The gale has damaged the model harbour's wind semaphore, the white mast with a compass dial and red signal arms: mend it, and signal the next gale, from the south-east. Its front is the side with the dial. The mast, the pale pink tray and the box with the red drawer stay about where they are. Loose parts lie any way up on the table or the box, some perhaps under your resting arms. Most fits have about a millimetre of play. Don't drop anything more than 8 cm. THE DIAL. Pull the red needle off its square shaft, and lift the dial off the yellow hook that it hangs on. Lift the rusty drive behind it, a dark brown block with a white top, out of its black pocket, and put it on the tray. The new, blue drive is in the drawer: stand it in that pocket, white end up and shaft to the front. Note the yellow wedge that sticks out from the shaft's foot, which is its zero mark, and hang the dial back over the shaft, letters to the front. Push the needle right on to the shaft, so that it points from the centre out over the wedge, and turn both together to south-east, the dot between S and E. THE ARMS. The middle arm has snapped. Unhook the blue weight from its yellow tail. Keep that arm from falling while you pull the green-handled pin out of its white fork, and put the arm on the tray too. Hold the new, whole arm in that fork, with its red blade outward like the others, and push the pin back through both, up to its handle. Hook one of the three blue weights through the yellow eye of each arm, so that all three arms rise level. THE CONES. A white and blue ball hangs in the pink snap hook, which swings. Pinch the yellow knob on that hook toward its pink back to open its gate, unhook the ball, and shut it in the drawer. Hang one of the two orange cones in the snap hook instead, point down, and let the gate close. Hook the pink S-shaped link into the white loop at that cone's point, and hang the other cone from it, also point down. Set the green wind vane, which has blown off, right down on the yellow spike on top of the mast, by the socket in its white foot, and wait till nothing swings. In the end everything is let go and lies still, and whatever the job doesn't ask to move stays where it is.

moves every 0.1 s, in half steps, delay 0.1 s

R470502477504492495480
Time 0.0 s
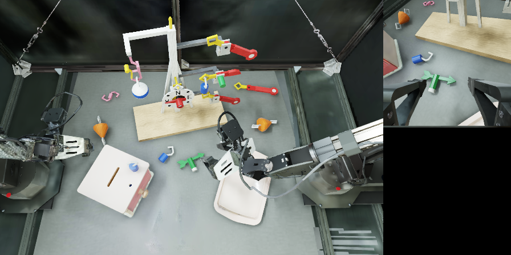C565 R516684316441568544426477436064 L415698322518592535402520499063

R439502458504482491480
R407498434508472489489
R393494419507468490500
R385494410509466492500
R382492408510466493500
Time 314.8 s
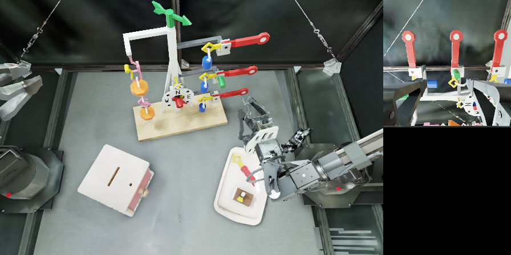C565 R534639333477501597501400501061 L437588316563539567573500432026

hold
hold
hold
hold
hold
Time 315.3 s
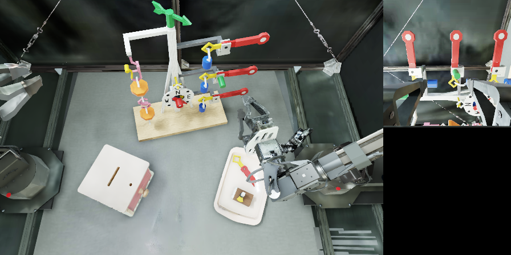C565 R534639333477501597501400501061 L437588316563539567573500432026

hold
hold
hold
hold
hold
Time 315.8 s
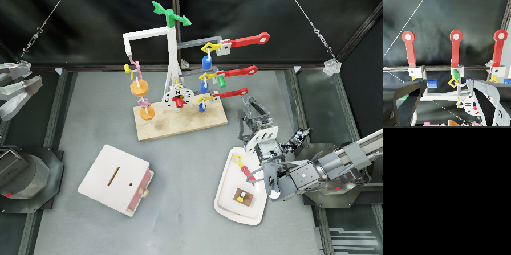C565 R534639333477501597501400501061 L437588316563539567573500432026

done
